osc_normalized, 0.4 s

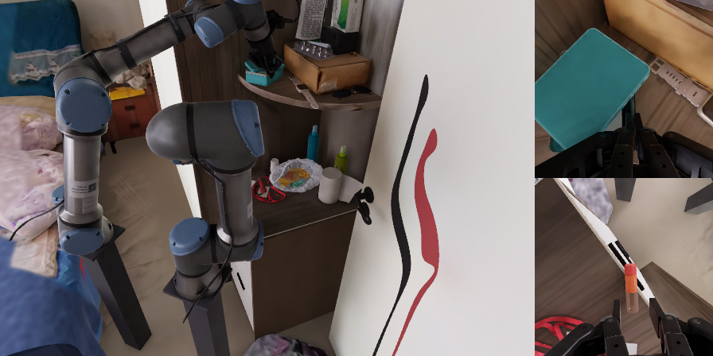R 358 -173 74, 0 0 -100, -21 98 0, 33. L 511 -256 506, 47 -5 -88, -12 -99 -1, 3. Camera -525 -695 957, 72 31 -62, 40 -92 0

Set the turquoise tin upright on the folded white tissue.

[-0.004, -0.001, -0.044, -0.001, -0.004, 0.003, 0.25, -0.001, 0.001, 0.004, -0.002, -0.002, -0.004, 0.64]
